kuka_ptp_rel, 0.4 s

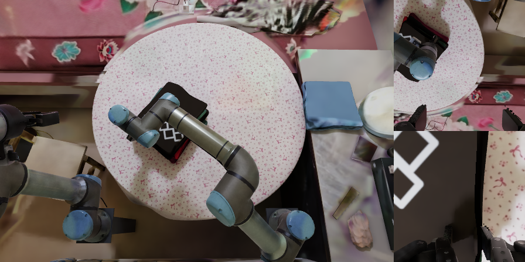R joints 142 -42 45 -93 -101 0, 423 230 173, 14 -11 -98, -79 59 -17, 36. L joints 0 -108 32 -15 -60 -89, 268 393 723, 49 -1 -87, -1 100 -1, 88. Camera -2 0 1355, 34 -2 -94, 0 -100 2

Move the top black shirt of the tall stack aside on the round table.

R: PTP_REL {A1 -0.05, A2 0.04, A3 -0.10, A4 0.00, A5 0.14, A6 0.02}
R: GRIP(0.0)
